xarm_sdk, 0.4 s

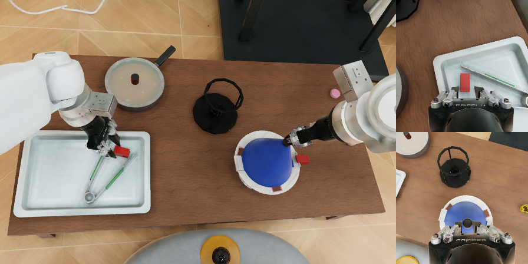R 411 -145 444, 24 8 -97, 29 -96 0, 21. L 472 237 244, -11 -33 -94, -95 30 1, 33. Camera 158 198 1068, 39 -20 -90, -10 -98 18
right.set_servo_cartesian([410.6, -145.5, 444.5, -179.8, -14.8, 16.9])
right.set_gripper_position(178)
left.set_servo_cartesian([471.8, 236.9, 244.3, 179.4, -20.3, -107.1])
left.set_gripper_position(280)

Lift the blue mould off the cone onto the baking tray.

right.set_servo_cartesian([409.2, -147.2, 441.6, -180.1, -14.6, 16.9])
right.set_gripper_position(376)
left.set_servo_cartesian([474.6, 220.6, 292.5, 179.7, -21.0, -107.1])
left.set_gripper_position(282)
